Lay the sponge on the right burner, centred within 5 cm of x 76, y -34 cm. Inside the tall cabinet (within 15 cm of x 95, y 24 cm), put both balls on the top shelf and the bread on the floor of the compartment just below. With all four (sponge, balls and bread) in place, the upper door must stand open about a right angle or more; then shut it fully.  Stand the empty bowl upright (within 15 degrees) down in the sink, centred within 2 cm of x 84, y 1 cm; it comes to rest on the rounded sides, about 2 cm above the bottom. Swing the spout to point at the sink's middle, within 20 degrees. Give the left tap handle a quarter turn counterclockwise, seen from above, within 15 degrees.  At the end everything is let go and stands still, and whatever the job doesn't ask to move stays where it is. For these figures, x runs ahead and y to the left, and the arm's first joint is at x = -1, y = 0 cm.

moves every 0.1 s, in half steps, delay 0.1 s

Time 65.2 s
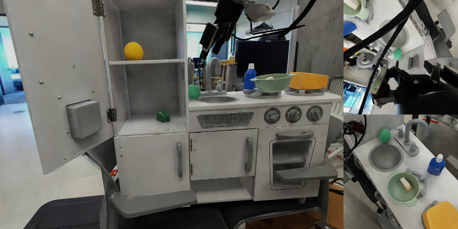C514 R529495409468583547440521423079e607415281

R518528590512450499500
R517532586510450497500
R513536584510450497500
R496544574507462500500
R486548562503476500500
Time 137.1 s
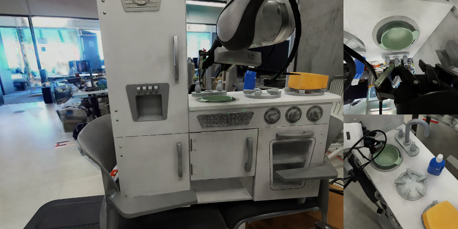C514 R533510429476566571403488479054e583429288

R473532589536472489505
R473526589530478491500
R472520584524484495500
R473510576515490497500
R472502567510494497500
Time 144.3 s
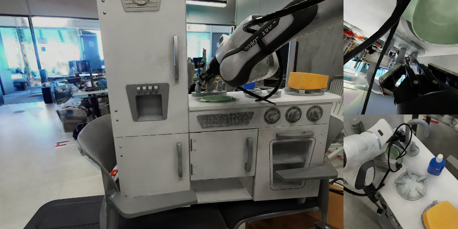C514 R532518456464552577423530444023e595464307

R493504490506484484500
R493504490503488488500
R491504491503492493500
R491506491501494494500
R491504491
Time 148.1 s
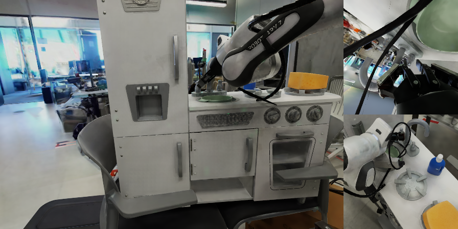C514 R531520455462554575432540438036e597463307

R502494503
R502492503
R502492503
R504492502
R506492498
R511490492
R518488487
R525486480
R532482472
R538472470506498491500
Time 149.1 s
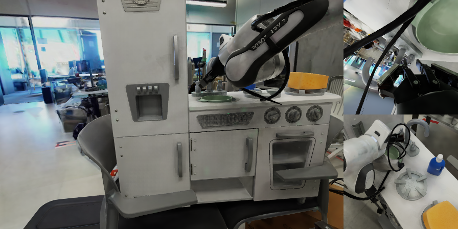C514 R533519453462553576433541438036e598460307

R542464470511494477500
R541454471515490467500
R539446472517486458500
R533442474519484454500
R530440476521484453500
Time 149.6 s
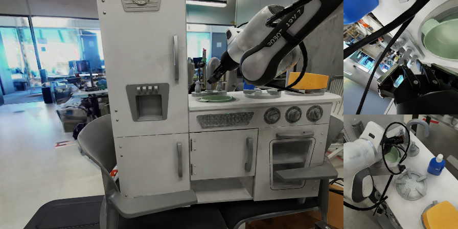C514 R541513449467552579444556439036e599449304

R524444483521482453500
R518448487519480452500
R511452495518478453506
R507454503515476452506
R503458510515474452509
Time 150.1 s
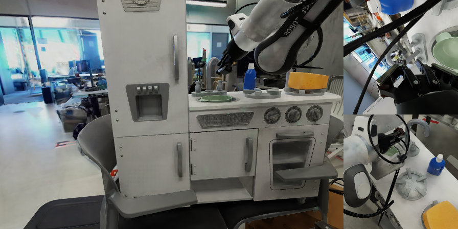C514 R547505448473551582467575443038e596440300

R501460519514476451500
R500460527514476451507
R497458537514476451500
R493460542515476452509
R493462545515476452500
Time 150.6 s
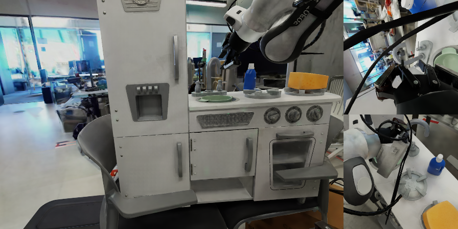C514 R550498449476552582504585447051e601437299

R492470550513482466500
R489480553509488479500
R488492558507494490500
R487500561505496497500
R484504563
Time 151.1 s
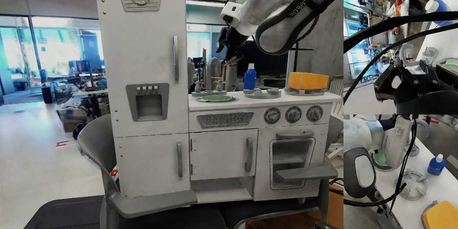C514 R550494454478553582525584453056e604440301

R485506565
R486506567
R489506564503504505500
R494504556503504505500
R496504552503504505500
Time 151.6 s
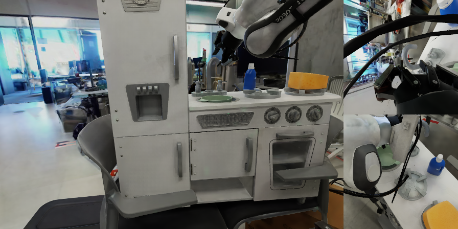C514 R548495460477553582528584453056e604450305

R495502548503504505500
R494502543503504505500
R495500538501504504500
R497502537501504504500
R497502537501504504500
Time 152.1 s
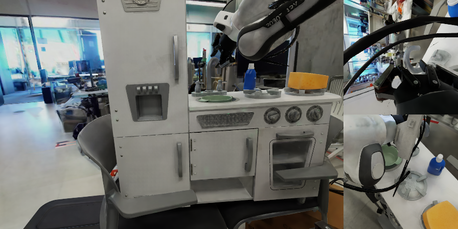C514 R547496464477552582528584454056e602458307

R501500532502504506500
R501502529502504506500
R504502526501504504500
R506502523501506504500
R507500520501506504500
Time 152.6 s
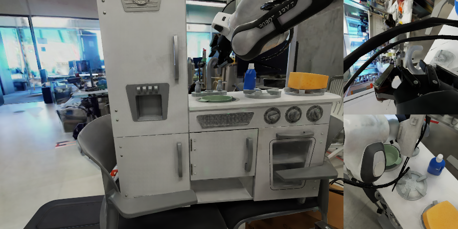C514 R546497467477552582528584454056e600464308

R507500517501504504500
R508500514501504504500
R508500514501504504500
R507500513501504504500
R507500513501504504500
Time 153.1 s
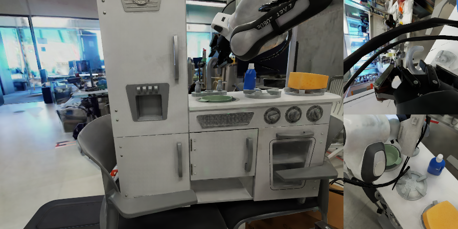C514 R546497468477552582528585455056e599466308

R507500513501504504500
R507500513501504504500
R507500513501504504500
R507500513501504504500
R507500513501504504500
R507496513
R509484513
R514472512504504502500
R515470511
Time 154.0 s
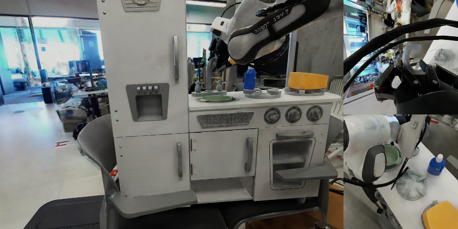C514 R545501468477553582526584453056e598469308

R517470510
R517470510
R517470510
R517470510
R517470510
R517470510
R514472509
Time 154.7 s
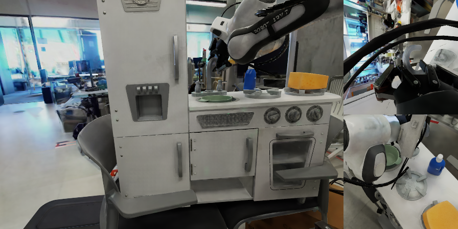C514 R545500468477552582526585453056e597469308

R509478506
R504488502
R501494502
hold
hold
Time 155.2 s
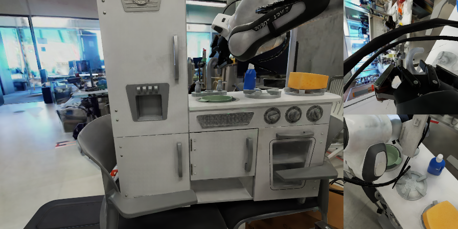C514 R547497469478551583525585454056e597469308

R500496500500500500460
R500496500500500500460
R500498500500500500460
R500498500500500500460
R499498498500500500468
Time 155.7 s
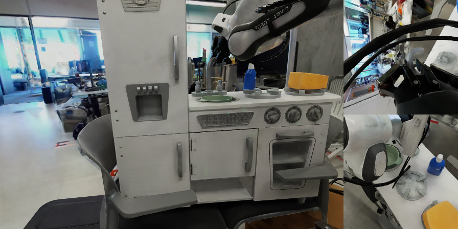C514 R547497469478551583525585454029e597470308

R499504498500500500474
R499504498500500500474
R499504498500500500474
R499504498
R499504498
R499504498
R499504498
R500504497500502503490
R502504496498502504490
R504504492493506507490
R506506488491508511490
R510506483486512518490
R514506478481516521490
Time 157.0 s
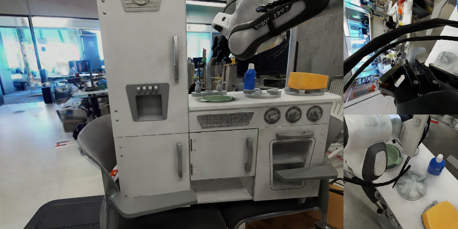C514 R547496469478551583524585453026e597469308

R516506474477520526490
R515506470475522527490
R514506465474524529490
R513506463472524530490
R510506463471524528490
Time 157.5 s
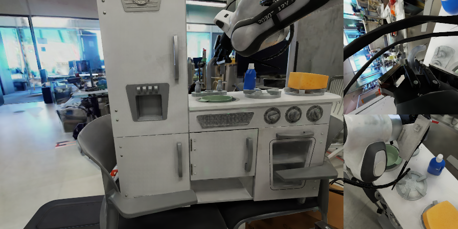C514 R548497467478555581508583445027e600463308

R508506463471524528490
R504506465476522522490
R502504469481518518490
R502504472483514514514
R499506474485514513505
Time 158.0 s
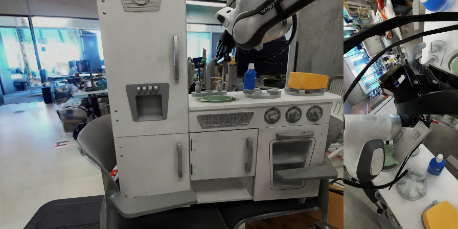C514 R549497465479560577493578438027e601457307

R497508475483516517507
R496504478484518519500
R496506474480524524500
R495506472480528527500
R494508467477532529500
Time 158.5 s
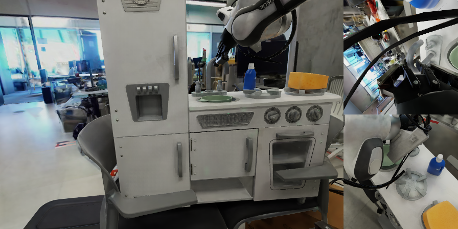C514 R548498463479563575476571434034e601455306

R492508464475534530500
R488508462476536532500
R485504462478536535500
R483500463480538537500
R482494464482538537500
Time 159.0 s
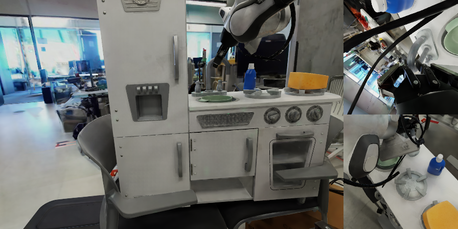C514 R548500460480567571448555434034e600452305

R484486467482538537500
R485482469484540536500
R487478472484540536500
R489476474486540535500
R496480474486540535500
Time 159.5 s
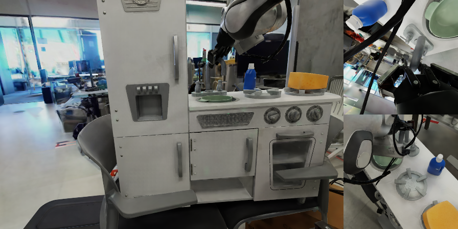C514 R543500456479569569423532445034e597449303

R503486476486542535500
R505488477486542535500
R504488478486542535500
R502488479486542535500
R500488480487542537500
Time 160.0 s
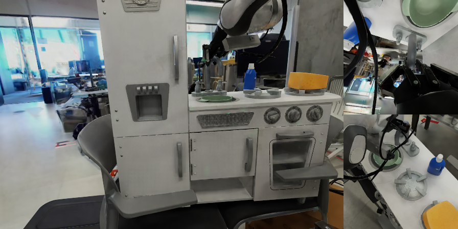C514 R540499454480570568407508464034e595446302

R502488482487540534495
R503488483489536530495
R507490485490530524495
R505490487492526520500
R508490487493520515500
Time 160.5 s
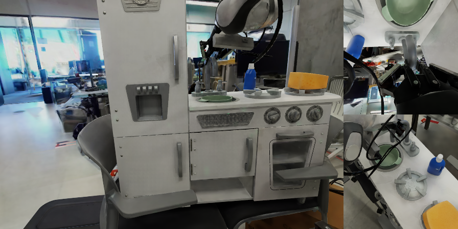C514 R538498453480570568402487484028e592445301

R508490487495516511500
R508490487496510508500
R509490489498508504500
R512490489
R512490489
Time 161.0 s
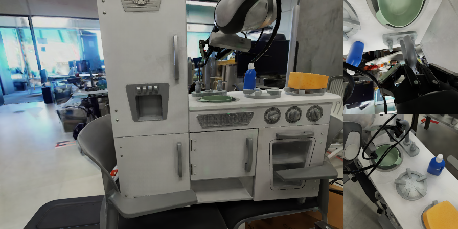C514 R538498453480570568402481491027e591445301

R512490489
R512490489
R512488489
R510490490
R510492493
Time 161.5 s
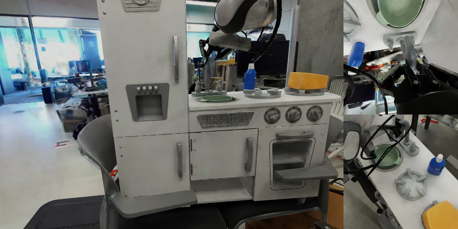C514 R538498453481570568402481492027e591444300

R506496495
R505500497
R505500497
R503500498
R504498499
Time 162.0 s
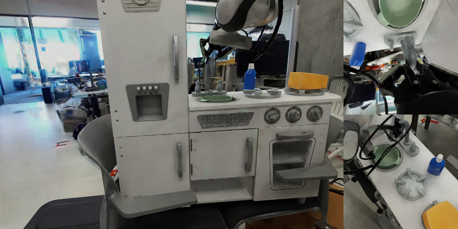C514 R539497452481571568402481493027e591442300

R504498499
R504498499
R504498499
R503498498
R503498498
R503498498
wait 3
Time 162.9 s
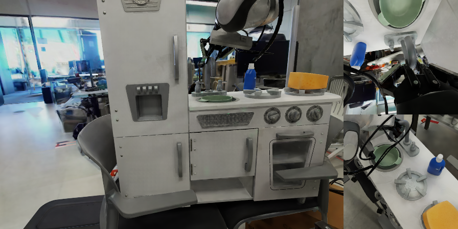C514 R539497452481571568402481493027e591442299

hold
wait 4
R500498500
R500494497
R503488490500500500509
R504482485500500500509
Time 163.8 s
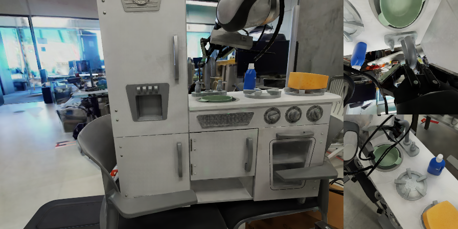C514 R539497451481570569402481493028e592441299

R507474475499500498516
R508470467499500498510
R515464455499498498518
R519460444498496497511
R532454425496490491517
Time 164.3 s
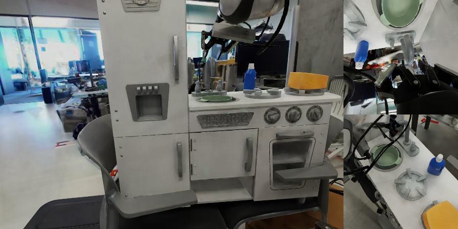C514 R540492448481570569402481493053e593434295

R543448410495486486508
R549446403494482482515
R547446397494478482507
R535460411496480484506
R531466413496480484508
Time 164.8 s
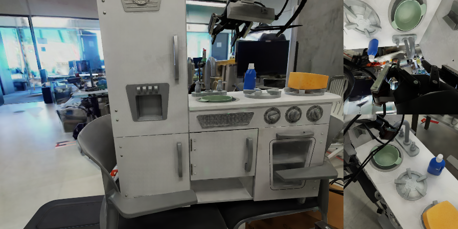C514 R548481436482572567402487487074e598420285

R524472421494482485508
R520474429494482485507
R515480445495486489500
R512482452495488489504
R508484460496488491505
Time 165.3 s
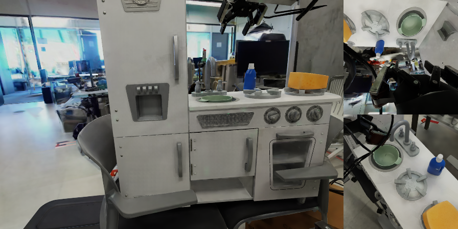C514 R553476425483574565402494481081e602410275

R507486465496488491500
R505486469496488491500
R504488475496490491500
R500490480495492494500
R500488480495490494500
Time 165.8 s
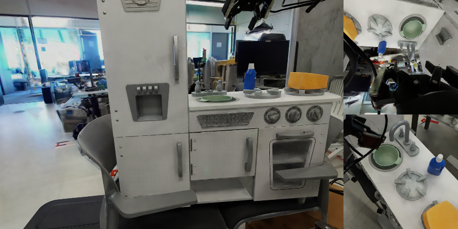C514 R556473420483575564402497478086e604407270

R502486479495490494500
R500488483498490494500
R498492487498492494500
R494494492497492495500
R492496496498494497500
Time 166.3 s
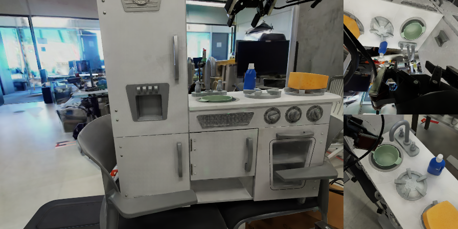C514 R557472417483576563403498477086e605405268

R492496499498494497500
R492496499498494497500
R493496500498494497500
R493496500498494497500
R493494500498494497500
R493494500498494497500
R493494500498494497500
R492494499498494497500
R492494499498494497500
R493494500498494497500
R494496502
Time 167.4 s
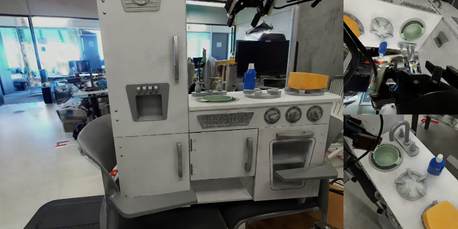C514 R557472416483576563403499476086e605405268

R495496503
R495496503
R494496505
R494494505
R494494505
R494494505
R494494505
R494494505
R495494506
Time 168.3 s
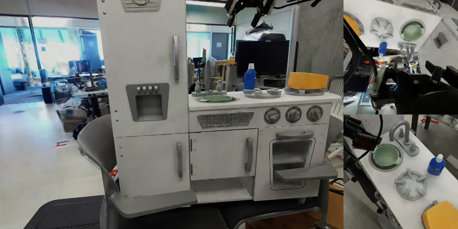C514 R557472416483577562403499475086e605405267

R496494505
R497498507
R499502506
R499504506
R498504504
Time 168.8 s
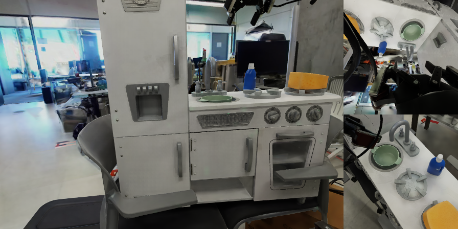C514 R556471416483577562404500474086e605405267

R496504505
R496504505
R498504504
R499504506
R499504506
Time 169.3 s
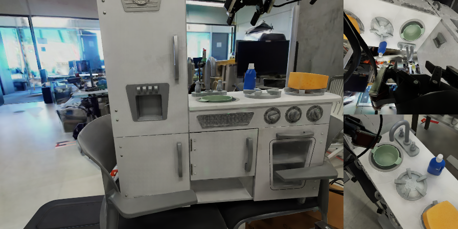C514 R556471416483577561404500473086e605405267

R499504506
R498504504
R496504505
R496504505
R496504505
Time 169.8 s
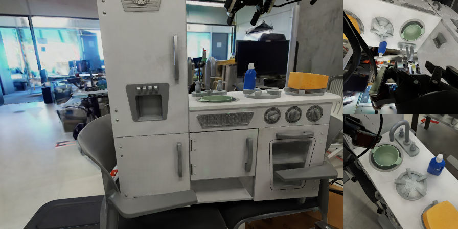C514 R556471416483577561404500474086e605405267

done
